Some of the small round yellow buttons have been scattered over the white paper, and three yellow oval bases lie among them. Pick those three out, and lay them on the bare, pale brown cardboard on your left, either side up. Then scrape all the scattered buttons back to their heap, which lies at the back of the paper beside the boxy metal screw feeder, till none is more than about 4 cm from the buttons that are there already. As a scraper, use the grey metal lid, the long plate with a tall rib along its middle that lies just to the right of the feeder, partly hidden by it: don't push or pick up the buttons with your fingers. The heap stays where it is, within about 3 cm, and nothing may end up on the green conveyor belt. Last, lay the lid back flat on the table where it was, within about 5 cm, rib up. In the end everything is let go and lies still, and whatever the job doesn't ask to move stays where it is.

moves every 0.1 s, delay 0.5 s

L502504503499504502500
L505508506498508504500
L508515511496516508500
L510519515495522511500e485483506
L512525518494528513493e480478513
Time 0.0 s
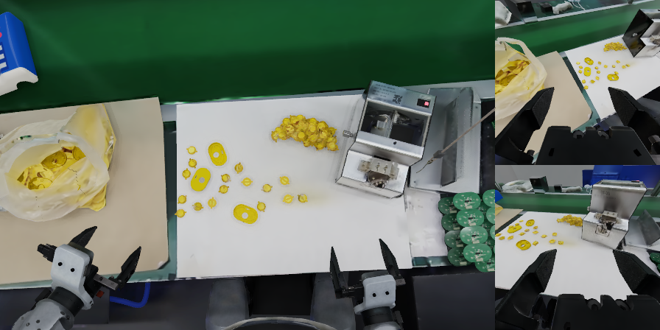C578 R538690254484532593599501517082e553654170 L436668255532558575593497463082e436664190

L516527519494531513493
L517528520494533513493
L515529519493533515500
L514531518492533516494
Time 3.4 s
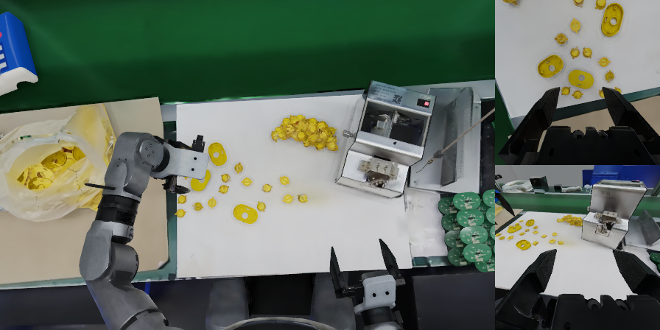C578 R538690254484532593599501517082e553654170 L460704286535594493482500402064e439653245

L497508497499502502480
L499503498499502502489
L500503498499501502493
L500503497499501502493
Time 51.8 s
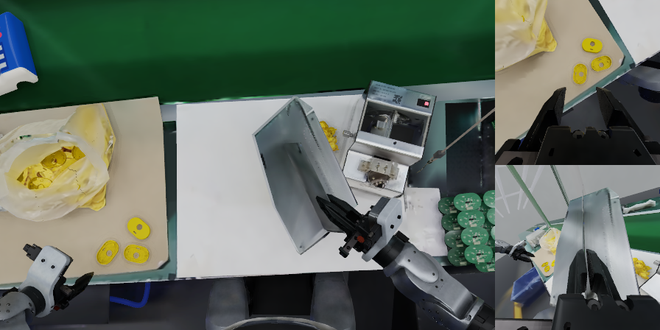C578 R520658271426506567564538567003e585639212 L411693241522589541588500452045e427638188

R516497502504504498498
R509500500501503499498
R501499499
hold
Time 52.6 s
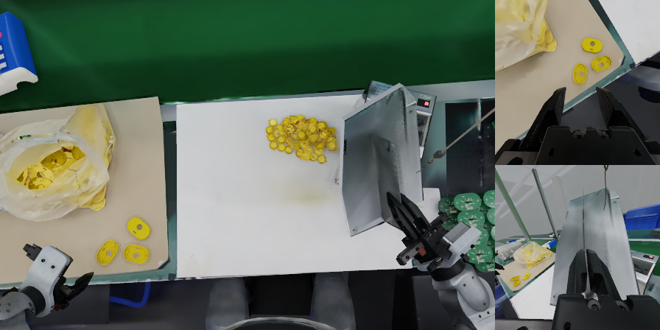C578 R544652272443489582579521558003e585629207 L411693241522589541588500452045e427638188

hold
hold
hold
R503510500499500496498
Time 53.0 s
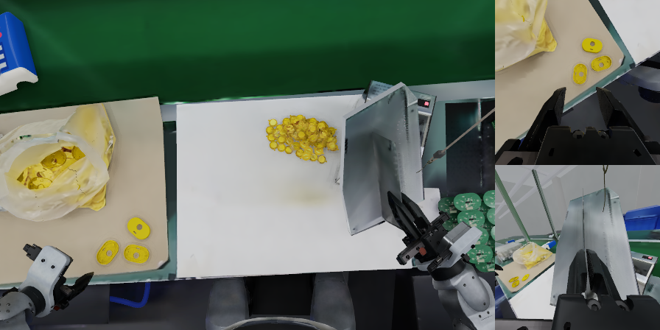C578 R544652272444488582579520557003e585629207 L411693241522589541588500452045e427638188

R504519499498501492498
R514530500496504485498
R523537501495506481498
R544526506499512482498
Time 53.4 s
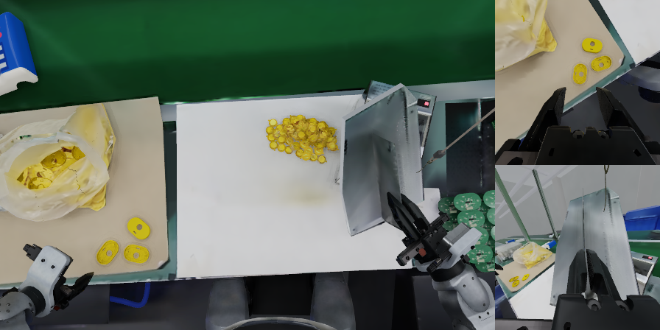C578 R544652272444488582579520558003e585630206 L411693241522589541588500452045e427638188

R559512510503517485498
R571496512508521489498
R576484513511522493498
R576485518508523495498
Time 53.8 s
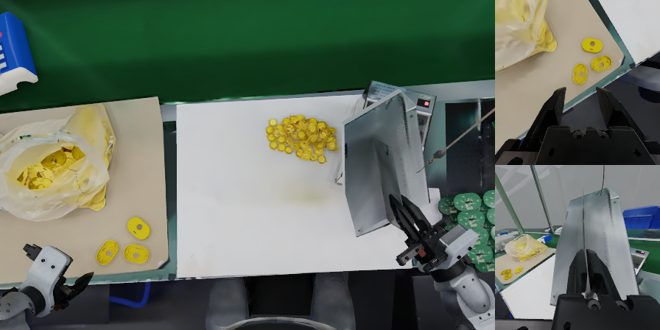C578 R547658272445496584583512555003e585631205 L411693241522589541588500452045e427638188

R573489524504522497498
R562500537496520500498
R553511544488518504498
R537521543480514507498
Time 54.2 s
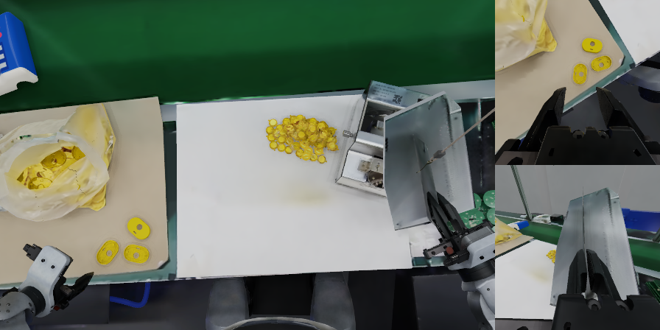C578 R566663274461501592592495539003e585632204 L411693241522589541588500452045e427638188

R527525538476511509498
R517525531476509510498
R513524527478508511498
R508525520479507511498
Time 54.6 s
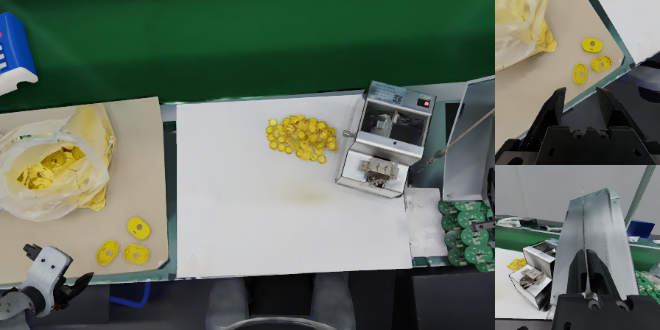C578 R587660285483498598598492517003e585636206 L411693241522589541588500452045e427638188

R505526515480507511498
R503529510481506510498
R503529509484505509498
R504531508486504506498
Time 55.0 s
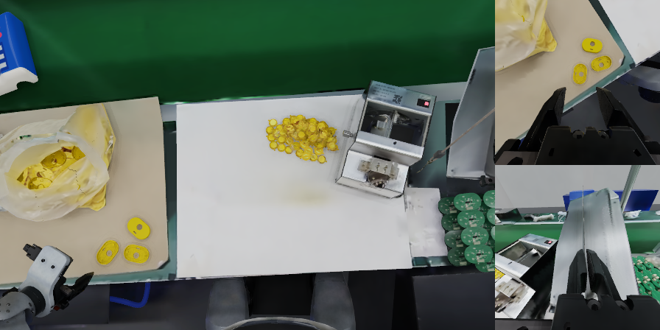C578 R593667299492520598600505507003e585638215 L411693241522589541588500452045e427638188

R505533506487504504498
R505534504488503503498
R506533502489502501498
R506531498489502500498
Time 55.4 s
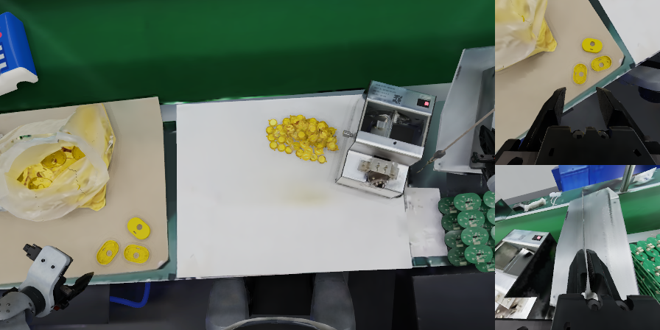C578 R592678306493541591598520498003e584641222 L411693241522589541588500452045e427638188

R507528494488502500498
R506520492491501501498
R505513492493501501498
R505508492496501500498
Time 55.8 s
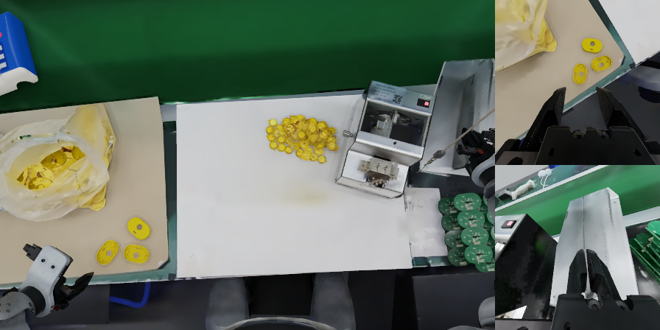C578 R591692308492554583596525492003e580647230 L411693241522589541588500452045e427638188

R503505493
R501502496
R501501497
R501501497497501502520
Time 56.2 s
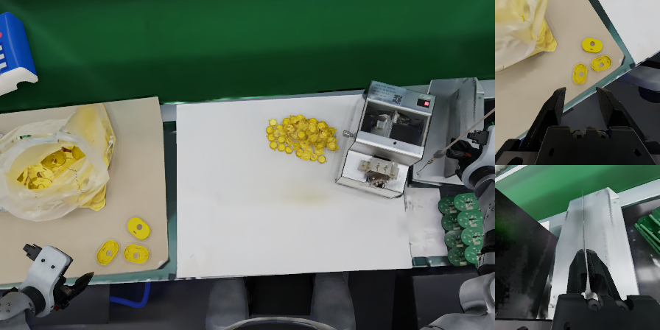C578 R591703306492565575596524489003e577651235 L411693241522589541588500452045e427638188

R501501497497501502520
R502500497498501501514
R502500498
R502499499
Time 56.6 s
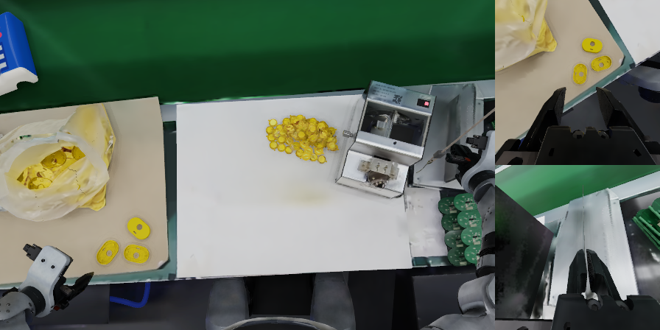C578 R592705304493566575597523489003e577652234 L411693241522589541588500452045e427638188

R502498500
hold
hold
hold
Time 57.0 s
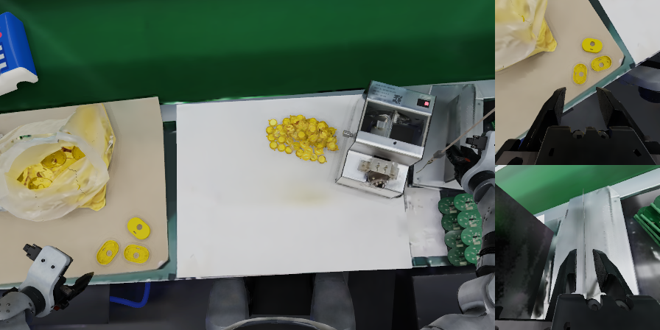C578 R592705304493567574596524488022e577652235 L411693241522589541588500452045e427638188

hold
hold
R500492500500500500505
R500483500500500500505
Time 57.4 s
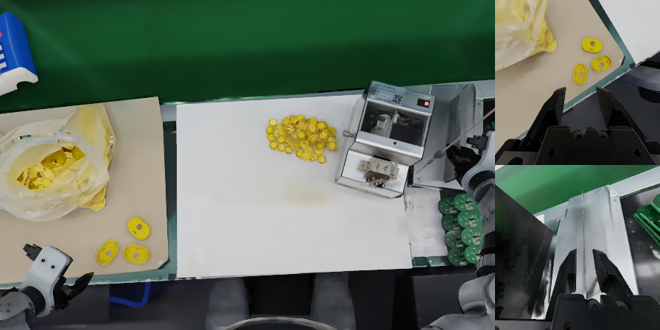C578 R592705304493567574596524488022e577651234 L411693241522589541588500452045e427638188

R498471495500500501509
R495464490500499502507
R493468489500499502506
R490475493501498503500
R492487497
R495493500
R497497502
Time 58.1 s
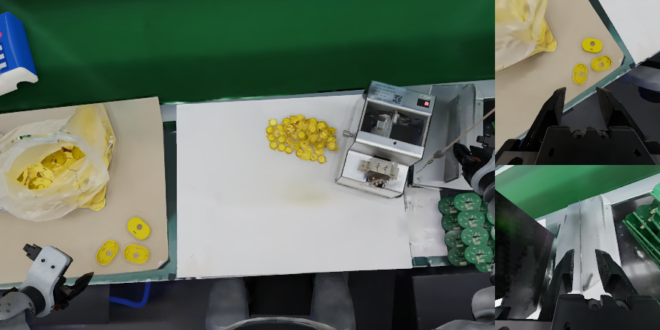C578 R594698302495568573596522486031e580647231 L411693241522589541588500452045e427638188

R500498501
R500498501
R500498501
hold
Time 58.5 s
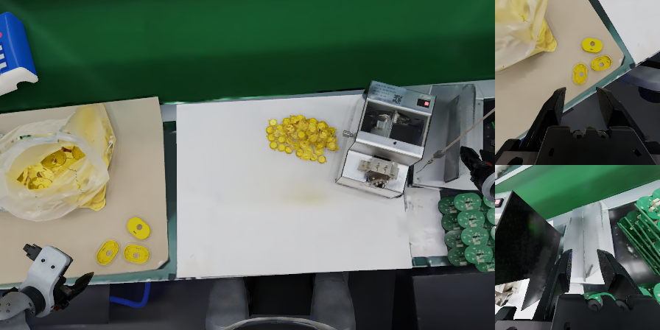C578 R593691298493568573596524487035e583641226 L411693241522589541588500452045e427638188

hold
hold
hold
hold
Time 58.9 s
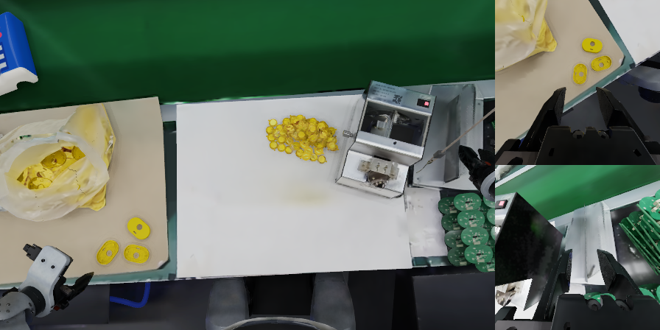C578 R592691299493568573596524487035e583641226 L411693241522589541588500452045e427638188

hold
hold
hold
hold
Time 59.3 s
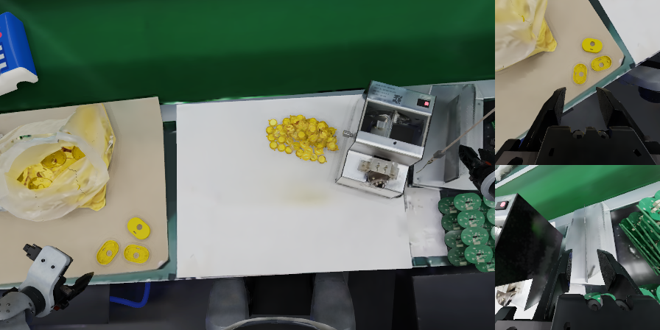C578 R592690299493567573596524487035e583641226 L411693241522589541588500452045e427638188

hold
hold
hold
hold
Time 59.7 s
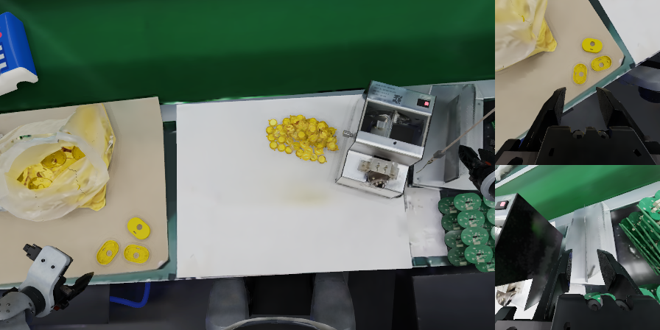C578 R592690299493568573596524487035e583641226 L411693241522589541588500452045e427638188

hold
hold
hold
hold
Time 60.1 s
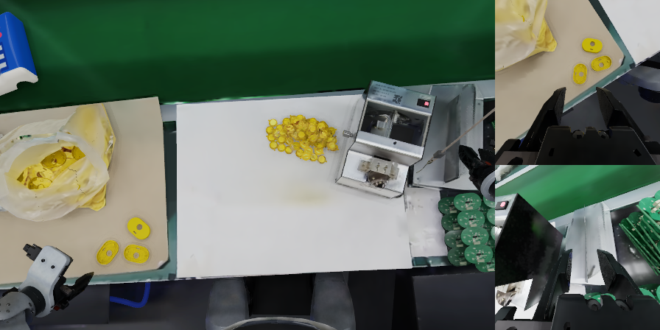C578 R592690299493567573596524487035e583641226 L411693241522589541588500452045e427638188

done
